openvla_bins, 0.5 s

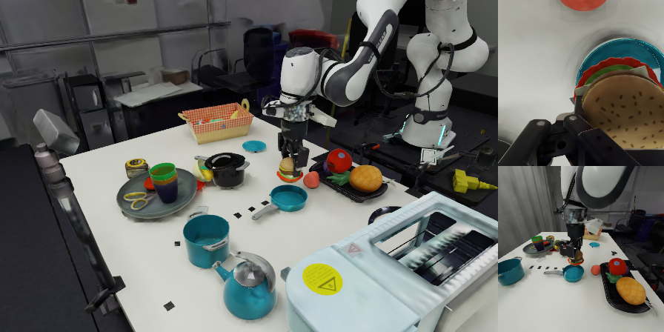R 126 10 1015, -1 87 49, 39 45 -80, 65. Camera 622, -1 -87 -50

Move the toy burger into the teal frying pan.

130 158 143 128 128 127 72
